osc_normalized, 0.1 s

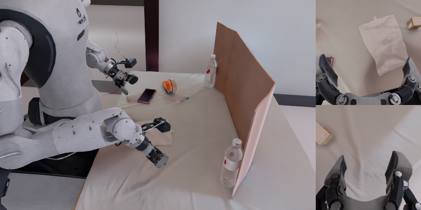R 426 -158 142, 49 25 -83, 63 -76 15, 76. L 243 233 205, 79 -14 -60, -15 -99 3, 126. Camera 507 -775 827, -11 81 -57, 99 14 0

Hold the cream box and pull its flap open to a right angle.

[-0.034, 0.115, -0.037, -0.084, 0.079, 0.157, -0.19, 0.000, 0.000, 0.000, 0.000, 0.000, 0.000, -1.00]
